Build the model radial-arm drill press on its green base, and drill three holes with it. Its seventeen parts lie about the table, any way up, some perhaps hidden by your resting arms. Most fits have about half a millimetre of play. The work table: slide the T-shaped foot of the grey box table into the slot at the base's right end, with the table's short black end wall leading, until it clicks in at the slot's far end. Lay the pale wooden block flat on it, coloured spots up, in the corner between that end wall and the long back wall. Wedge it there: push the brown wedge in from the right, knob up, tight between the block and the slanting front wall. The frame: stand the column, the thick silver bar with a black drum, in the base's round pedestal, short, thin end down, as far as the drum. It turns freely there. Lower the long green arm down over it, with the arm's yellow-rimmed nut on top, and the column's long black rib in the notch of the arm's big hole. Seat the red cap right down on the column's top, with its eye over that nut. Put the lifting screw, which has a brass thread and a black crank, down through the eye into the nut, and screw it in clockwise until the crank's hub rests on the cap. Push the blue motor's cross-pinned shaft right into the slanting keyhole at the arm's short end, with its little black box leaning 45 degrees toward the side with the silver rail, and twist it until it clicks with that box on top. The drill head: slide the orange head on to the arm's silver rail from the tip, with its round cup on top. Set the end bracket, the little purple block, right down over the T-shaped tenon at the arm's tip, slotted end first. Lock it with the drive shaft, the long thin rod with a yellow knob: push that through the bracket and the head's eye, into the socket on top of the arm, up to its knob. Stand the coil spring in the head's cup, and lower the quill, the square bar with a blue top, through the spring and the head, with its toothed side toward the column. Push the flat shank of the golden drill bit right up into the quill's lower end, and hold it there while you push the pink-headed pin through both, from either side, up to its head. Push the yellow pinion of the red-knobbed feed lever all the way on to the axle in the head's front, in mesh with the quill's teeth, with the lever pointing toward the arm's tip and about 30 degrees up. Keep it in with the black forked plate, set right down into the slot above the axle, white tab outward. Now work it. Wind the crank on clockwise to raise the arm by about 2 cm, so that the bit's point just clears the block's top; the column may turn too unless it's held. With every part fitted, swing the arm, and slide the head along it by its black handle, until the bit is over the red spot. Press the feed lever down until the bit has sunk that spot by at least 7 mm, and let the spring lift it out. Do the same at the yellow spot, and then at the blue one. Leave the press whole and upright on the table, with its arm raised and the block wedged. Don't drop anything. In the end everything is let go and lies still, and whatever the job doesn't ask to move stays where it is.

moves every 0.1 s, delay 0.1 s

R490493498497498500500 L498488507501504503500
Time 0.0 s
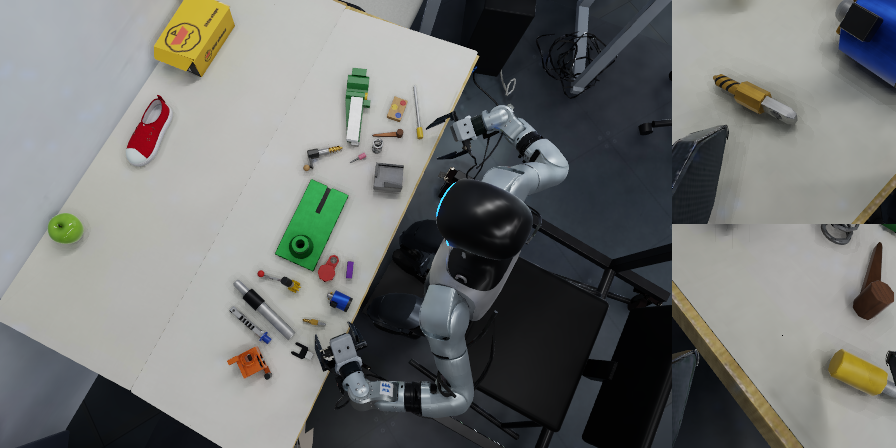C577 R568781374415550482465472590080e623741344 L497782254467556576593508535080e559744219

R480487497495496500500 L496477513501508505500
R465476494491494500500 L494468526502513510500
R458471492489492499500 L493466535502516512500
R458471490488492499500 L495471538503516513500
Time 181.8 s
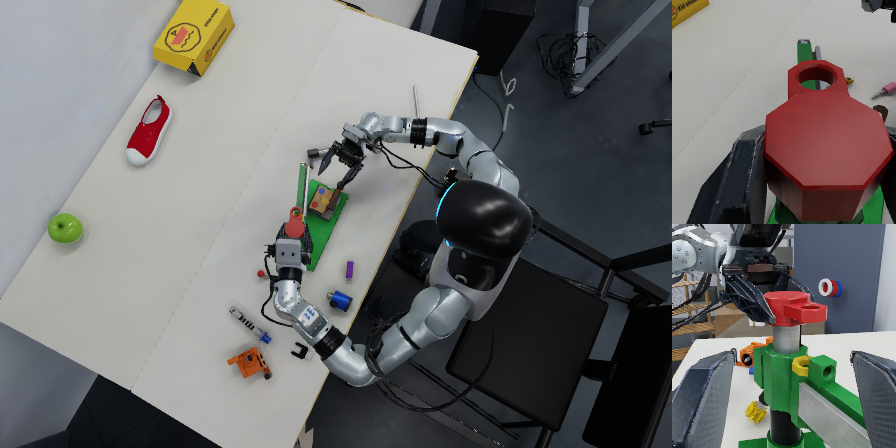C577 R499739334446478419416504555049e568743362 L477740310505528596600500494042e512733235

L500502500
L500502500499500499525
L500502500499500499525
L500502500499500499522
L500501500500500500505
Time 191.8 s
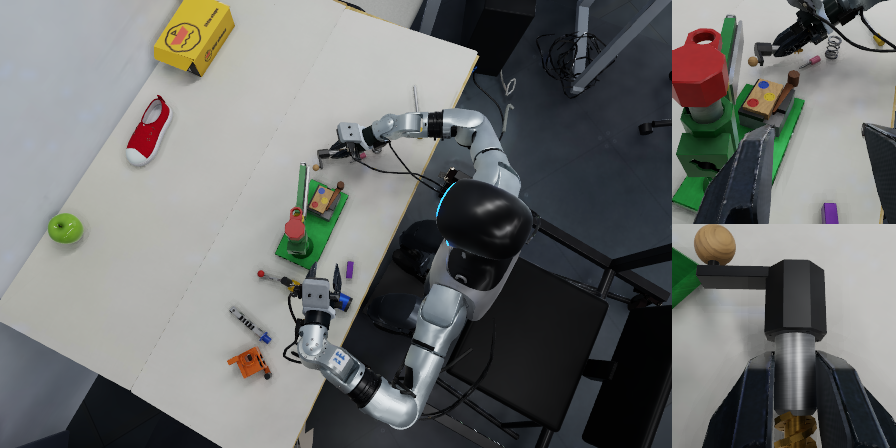C577 R501780364414548484482499598016e581740366 L496729288520533592598490483039e527718219

R510468480498506526490 L513495517508519493500
R510469481498505526490 L515501524504517492500
R511471483499505524490 L516509529499515490500
R508476487500504519490 L514517524495511490500
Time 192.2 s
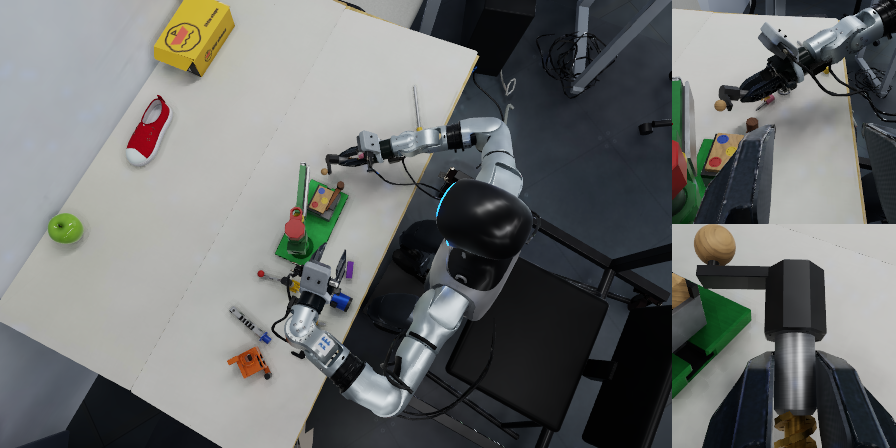C577 R506773358403524491490499600016e592744363 L501724298542523588591490459039e519716225

R508479488500503517490 L512521525489506492500
R509481488500503517490 L511518529487502495500
R511483487499503516490 L513514533487502496500
R512482486499504517490 L512518533485499496500
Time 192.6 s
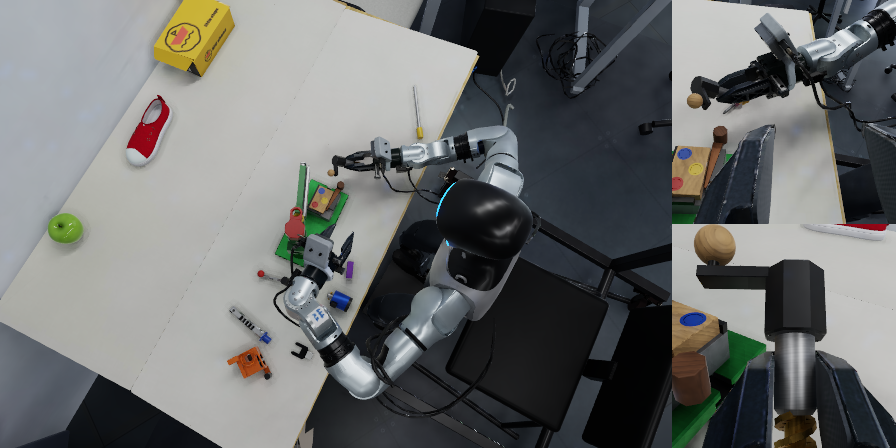C577 R509769354400506496496498600016e597748359 L505729308549530582587479455039e511721233

R514481485499504518490 L511519534483496496500
R513484486499503516490 L509516528485496497500
R514483485500503517490e510516480 L510516528484495496500
R516484484499504518490 L509518530483493497500
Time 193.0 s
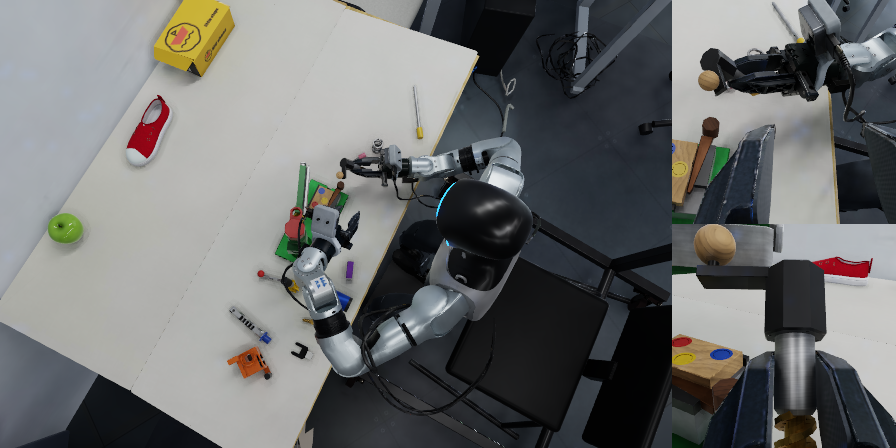C577 R514764349401485502502500600016e600753353 L509736321545545577589469466039e505723244

R513487487500503514490 L509513524487495497500
R514486488500503515490 L507515523487494497500
R515487486500504515490 L506514525487493498500
R515489486499503514490 L508512525489495498500
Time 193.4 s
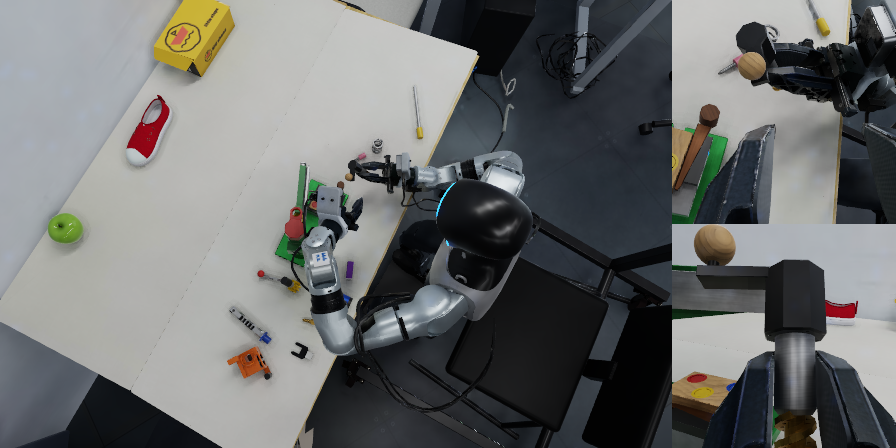C577 R517760346405470507507501600016e601756348 L511741328541554573590462477039e502723253

R510493490500501508490 L505511519491496498500
R505497494500500503490 L504510516493496498500
R503500496 L505507516494498499500
R503500496 L505505514496498499500
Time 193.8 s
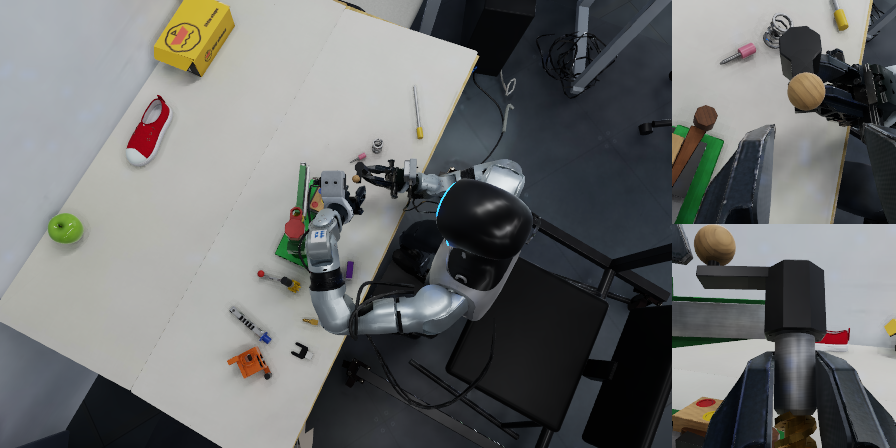C577 R519758344407463509509501600016e602758345 L511746334538561570590458487039e501724261

R503501496 L504503512497499500500
R502501496 L504501510498499500500
R501500497 L504500510498500500500
R501500497 L505500509498500500500
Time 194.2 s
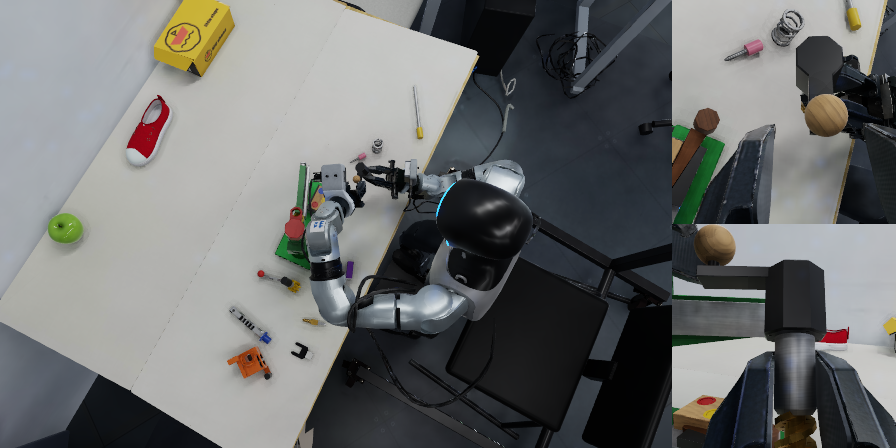C577 R519759344407463509509501600016e602758344 L512748337536563568590457492039e502724265

R501500497 L505500509
L505499508499501500500
L505497506
L504495505
